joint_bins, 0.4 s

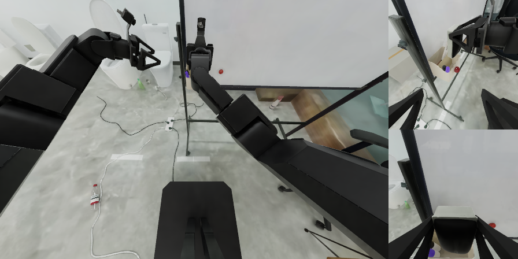R joints -46 -6 42 -71 -9 -43 36, 767 1 1096, 98 -3 -17, -3 -100 -2, 54. L joints 57 -38 -41 64 69 -52 -42, 692 185 1104, 39 -82 -42, -90 -43 -1, 85. Torso joints 40. Base. Camera 218 26 1337, 50 0 -87, 0 -100 0

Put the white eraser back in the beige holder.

129 128 131 131 119 123 120 34 128 128 128 128 128 128 128 216 128 128 128 128
